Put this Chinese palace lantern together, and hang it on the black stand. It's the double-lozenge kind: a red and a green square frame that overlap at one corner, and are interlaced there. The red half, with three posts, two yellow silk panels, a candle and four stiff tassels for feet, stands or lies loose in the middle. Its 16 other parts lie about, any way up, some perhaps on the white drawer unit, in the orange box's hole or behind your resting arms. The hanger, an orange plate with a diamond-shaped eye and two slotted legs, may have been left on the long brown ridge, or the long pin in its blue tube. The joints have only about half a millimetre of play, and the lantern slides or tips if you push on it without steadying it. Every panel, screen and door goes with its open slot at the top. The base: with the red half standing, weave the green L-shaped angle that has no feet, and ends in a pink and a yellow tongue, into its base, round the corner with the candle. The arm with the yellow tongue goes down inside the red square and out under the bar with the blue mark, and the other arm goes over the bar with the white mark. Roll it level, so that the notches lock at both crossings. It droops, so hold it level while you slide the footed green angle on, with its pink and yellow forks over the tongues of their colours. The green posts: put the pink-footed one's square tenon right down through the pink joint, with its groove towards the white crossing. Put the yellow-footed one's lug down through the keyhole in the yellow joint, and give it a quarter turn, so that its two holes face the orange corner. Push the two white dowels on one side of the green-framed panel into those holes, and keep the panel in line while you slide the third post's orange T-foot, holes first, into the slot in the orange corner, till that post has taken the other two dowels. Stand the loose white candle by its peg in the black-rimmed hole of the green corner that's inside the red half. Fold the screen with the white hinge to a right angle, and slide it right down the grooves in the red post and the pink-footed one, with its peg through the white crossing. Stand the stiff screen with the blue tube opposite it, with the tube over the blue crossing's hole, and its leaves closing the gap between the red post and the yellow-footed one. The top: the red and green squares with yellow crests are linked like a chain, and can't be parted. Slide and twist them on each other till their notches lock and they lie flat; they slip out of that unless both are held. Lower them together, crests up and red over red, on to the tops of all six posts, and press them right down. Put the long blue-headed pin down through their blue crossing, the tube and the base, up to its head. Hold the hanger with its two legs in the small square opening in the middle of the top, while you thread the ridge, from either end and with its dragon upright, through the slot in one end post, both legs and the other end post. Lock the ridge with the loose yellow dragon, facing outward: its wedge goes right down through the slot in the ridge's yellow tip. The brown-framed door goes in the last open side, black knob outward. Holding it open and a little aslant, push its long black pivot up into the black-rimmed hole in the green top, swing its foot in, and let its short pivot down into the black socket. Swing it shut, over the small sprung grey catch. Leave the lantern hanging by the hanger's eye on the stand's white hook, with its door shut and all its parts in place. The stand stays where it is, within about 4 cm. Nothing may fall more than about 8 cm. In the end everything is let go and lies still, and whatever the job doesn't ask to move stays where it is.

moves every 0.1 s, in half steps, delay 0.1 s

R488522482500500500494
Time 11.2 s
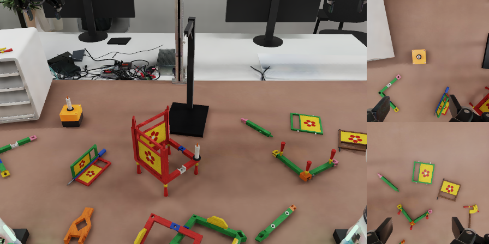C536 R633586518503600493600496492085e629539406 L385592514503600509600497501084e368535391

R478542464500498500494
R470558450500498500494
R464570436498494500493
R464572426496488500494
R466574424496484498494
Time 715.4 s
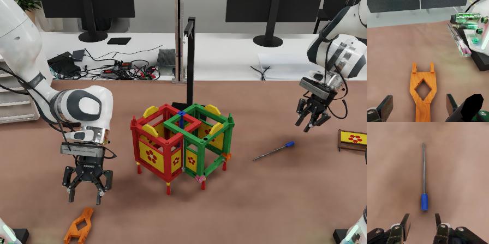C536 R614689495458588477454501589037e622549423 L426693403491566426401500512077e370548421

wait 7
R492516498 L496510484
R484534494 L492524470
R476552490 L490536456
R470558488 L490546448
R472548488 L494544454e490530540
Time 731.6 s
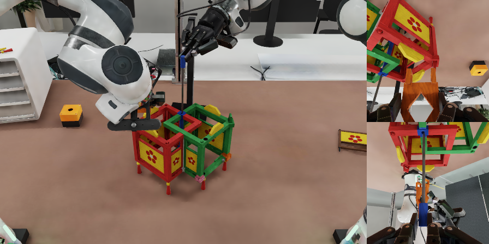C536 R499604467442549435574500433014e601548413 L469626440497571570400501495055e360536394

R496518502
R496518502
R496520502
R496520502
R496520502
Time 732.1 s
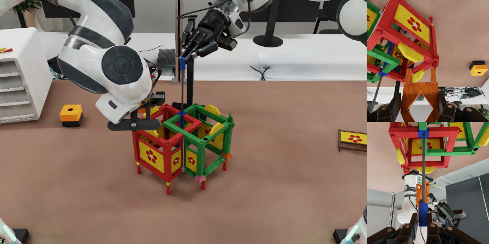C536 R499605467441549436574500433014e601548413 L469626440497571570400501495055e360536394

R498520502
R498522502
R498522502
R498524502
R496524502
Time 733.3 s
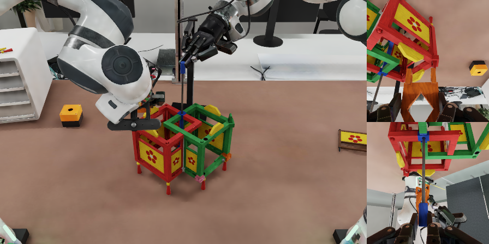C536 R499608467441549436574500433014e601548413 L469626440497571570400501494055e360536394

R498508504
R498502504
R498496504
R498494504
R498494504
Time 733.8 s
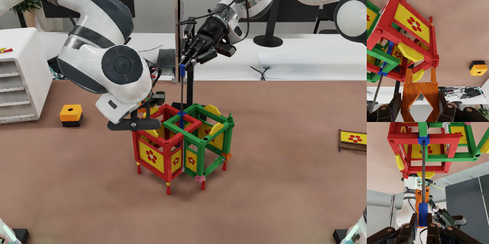C536 R498610467441549435574501433014e600549414 L469626440497571570400501494055e360536394

R500496502
R500496502
hold
hold
hold
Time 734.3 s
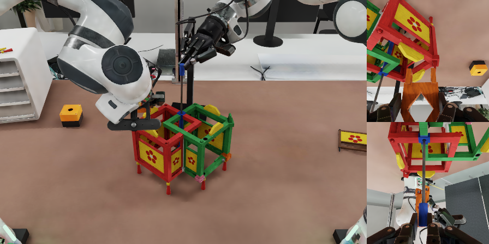C536 R498610467442549435575501434014e600549414 L469626440497571570400501494055e360536394

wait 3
R502514502
R502528502
R502540502
R502548502
R502554500
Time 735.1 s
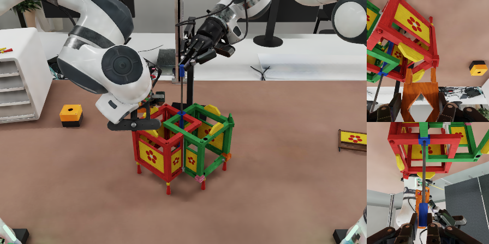C536 R498612467442549435575500434014e599550415 L469626440497571570400501494055e360536394

R502554500
R504554498
R504554496
R506554496
R506554496
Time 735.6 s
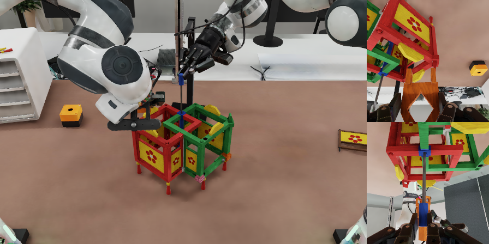C536 R497619468443549434575499434014e597552417 L469626440497571570400501494055e360536394

R506554494
R506556496
R506560496
R506560496
R504562496
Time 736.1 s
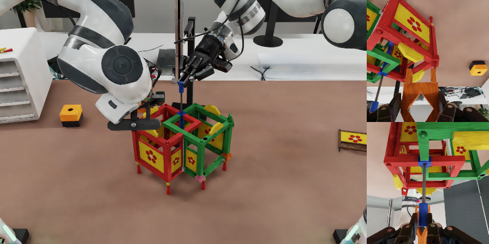C536 R497626468443549434576499435014e596554418 L469626440497571570400501494055e360536394

R504562496
R504558496
R504554498
R504546498
R504534498
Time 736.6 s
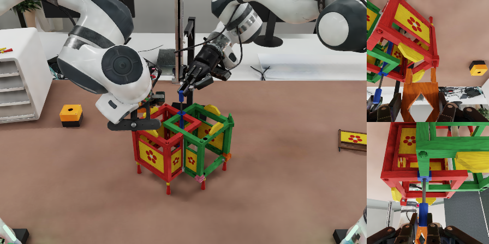C536 R497635468444549434576499435014e595556420 L469626440497571570400501494055e360536394

R504528498
R504524498502506502490
R504524498502506502490
R504526498502506502490
R504528498502506502490
R504530498502506502490
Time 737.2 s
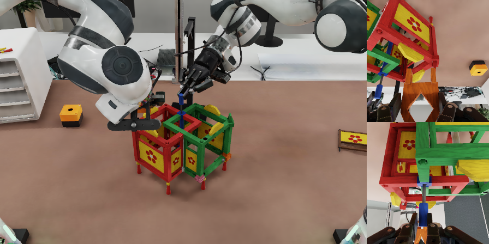C536 R497637468444549433576499435014e594557420 L469626440496571570400501494055e360536394

R504532498
R504532498
R504528498
R504524498
R504518498502504504490
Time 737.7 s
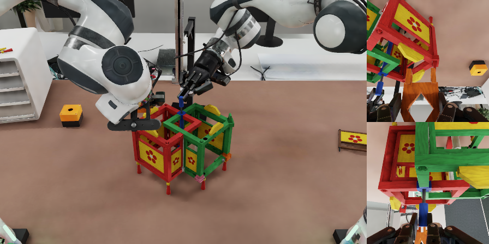C536 R497639467444549434576498435014e594557421 L469626440496571570400501494055e360536394

R504516498502504504490
R504514498
R502510498
hold
hold
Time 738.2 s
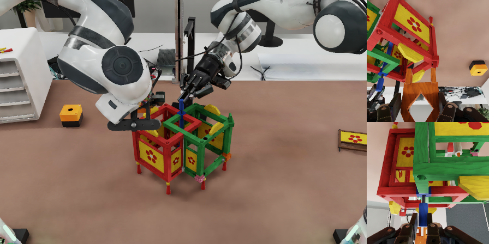C536 R498642467442549434575500434014e594557421 L469626440496571570400501494055e360536394

R502492500
R502488500
R502488500
R500490498
R500490498
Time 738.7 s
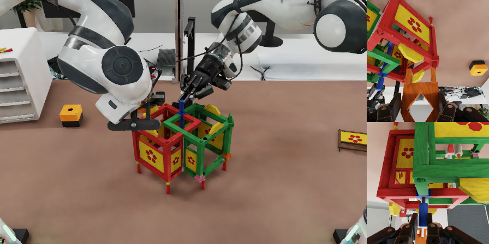C536 R498642467442549435574500433014e594557420 L469626440496571570400501494055e360536394

R500494498
R500496498
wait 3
R502504498
R502508498
R502512498
R502516498
R500520498
R500524498
R500528498
R500532498
R500530498
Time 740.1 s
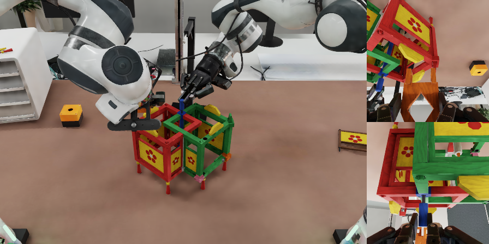C536 R498642467442549435574500433014e594556420 L469626440497571570400501494055e360536394

R500528498
R500526500
R498526500
R498524500
R498518500
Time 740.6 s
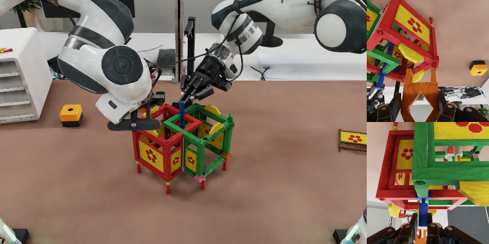C536 R498644467442549435574500433014e594557420 L469626440497571570400501494055e360536394

R498508500
hold
hold
R498500500500500498514
R498500500500500498512
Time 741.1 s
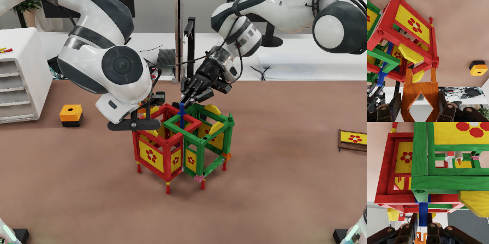C536 R498645467442549435574500433014e593558421 L469626440497571570400501494055e360536394

R498500500500500498512
R498500500502500498505
R498496502
R498494502
R500494502
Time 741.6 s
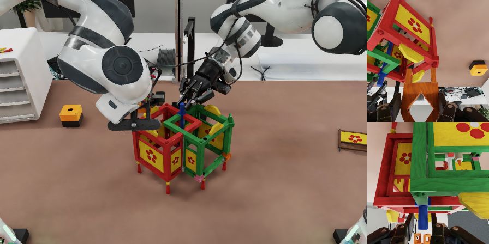C536 R498646467442549435574500433026e593558421 L469626440497571570400501494055e360536394

R502494502
R502494502
R504496500
R504496500
R504498498
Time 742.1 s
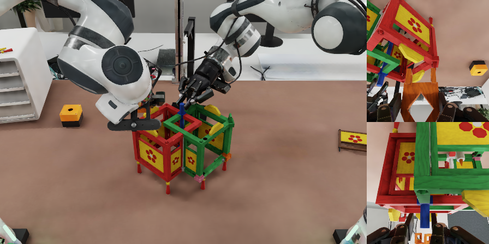C536 R497646467442549435574501433026e593558421 L469626440497571570400501494055e360536394

R504498498
R504498498
hold
hold
hold
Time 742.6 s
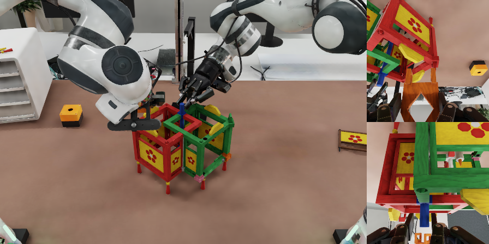C536 R498646467442550436574500433026e593557421 L469626440497571570400501494055e360536394

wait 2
R518488514
R534474532
R548460548
R554448558
R566442552
R574444540
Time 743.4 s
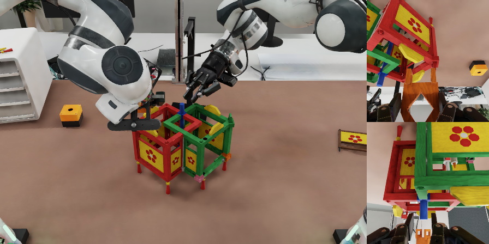C536 R505641473442551437574500432026e596556421 L469626440497571570400501494055e360536394

R578450526
R584462512
R590472502
R596482495496496504500
R570490490498496506500
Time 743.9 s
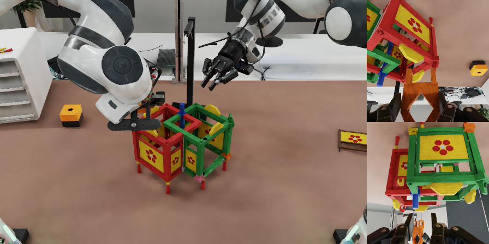C536 R520634479442552437573499432026e601554422 L469626440497571570400501494055e360536394

R572496486498496508500
R578498484500496508500
R590500482500496506500
R570496484500498506500
R574494484500498508500
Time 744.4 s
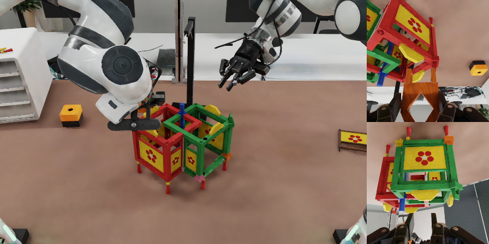C536 R534635479443551436574498432026e606551420 L469626440497571570400501494055e360536394

R578496482500496508500
R590500480500496508500
R570500484500498508500
R572500484500498508500
R576502482500496508500
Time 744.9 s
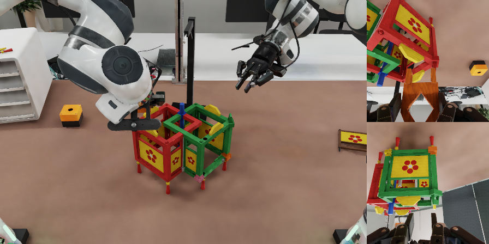C536 R548635477442551436573498432026e611548418 L469626440497571570400501494055e360536394

R588504480500496506500
R566500484500498508500
R570500484502496506500
R574502482504494506500
R586504480506492504500
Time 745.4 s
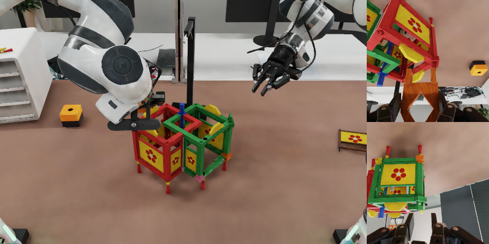C536 R562638476443551436574498433026e615546417 L469626440497571570400501494055e360536394

R564500484506494506500
R568500484508492506500
R574502482510490504500
R586506480510488502500
R564502484508490504500
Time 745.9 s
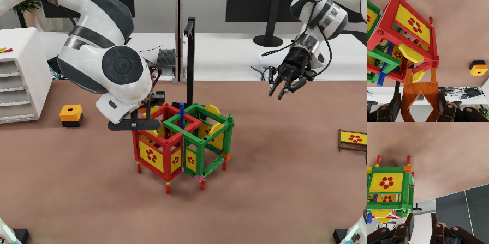C536 R576640474447555436577499436026e618545416 L469626440497571570400501494055e360536394

R566504486508490504500
R572508484510490504500
R584512482512488502500
R562506486510492504500
R564508488510492504500
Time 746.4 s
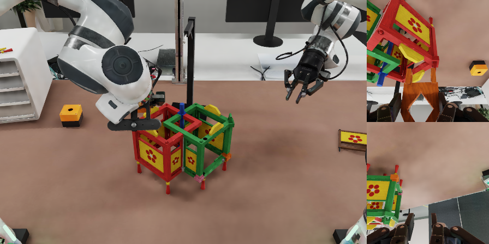C536 R590642472452559435580500440026e621543414 L469626440497571570400501494055e360536394

R570512488512490504500
R584518486514488502500
R562512490512492504500
R564512488512492504500
R570514488514490502500
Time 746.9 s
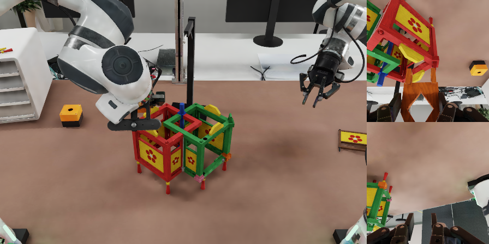C536 R604645470456563436583502445026e624542413 L469626440497571570400501494055e360536394

R582518486514488500500
R560512488512492502500
R562512488512492504500
R570516486512490502500
R584520484514488502500
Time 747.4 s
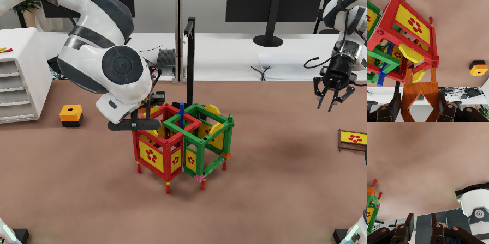C536 R617648468461568438586503449026e626541411 L469626440497571570400501494055e360536394

R562514488512492502500
R564514488512492502500
R568516488514490502500
R580520486514488502500
R560514488512492502500
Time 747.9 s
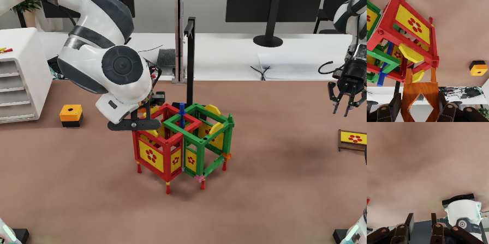C536 R631652466466573440589503454026e628541410 L469626440497571570400501494055e360536394

R564516486512492502500
R570518486514490502500
R582522484514486500500
R560514486512490502500
R562516486512490502500
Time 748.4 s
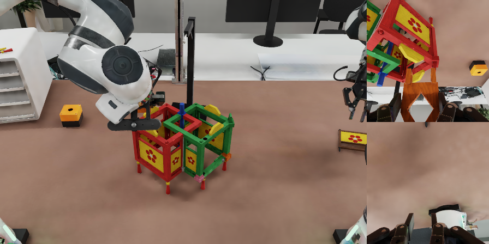C536 R645657464471577443591504459026e631540409 L469626440497571570400501494055e360536394

R566518486514488502500
R580522484514486500500
R560516488512490502500
R562518486512490502500
R568520486514488500500
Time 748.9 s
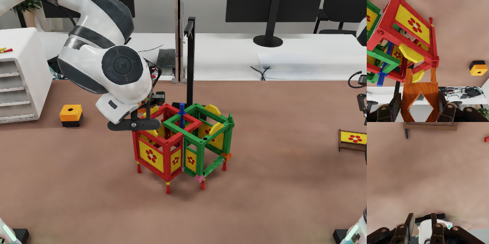C536 R658661461475581446593505464026e633540408 L469626440497571570400501494055e360536394

R582526484516486498500
R560518486512490500500
R562520484512490500500 L520500510
R568522486514488500500 L542502520
R580528484516484498500 L562502532
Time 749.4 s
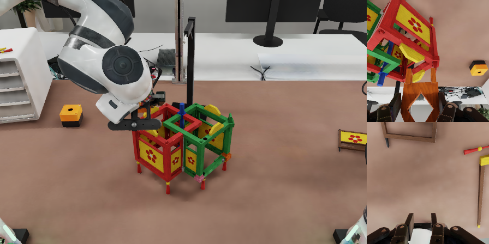C536 R671666459481585451595504470026e635540407 L470625440497571570400501495055e361535393

R560520486512488500500 L550506528
R562524484514488500500 L554510530
R568528484516486498500 L558516528
R580536482518482498500 L566518532500502504490
R560526484512486500500 L550514526
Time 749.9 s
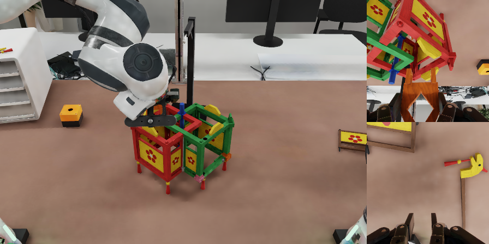C536 R683671457487589457597503477026e637540407 L480627445497571570400501495055e371534388

R562530482514486498500 L554514528
R568536484516484496500e522500494 L558516528
R572542484518480494500 L562518530
R560536482514484496500 L552514528
R546536482512486498500 L544512528
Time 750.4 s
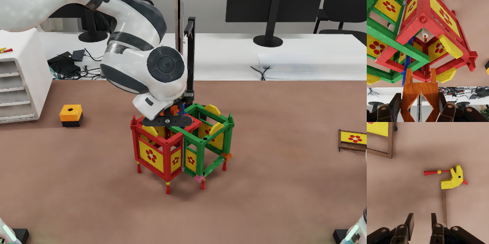C536 R696677454493594465599502485026e640540406 L489630450497571570400500496055e384535381

R534534488510488498500 L538512524
R530534490508488498500 L530510522
R526532490506490498500 L524508522
R526530490504490498500 L520506522
R526528492502492500500 L516504520
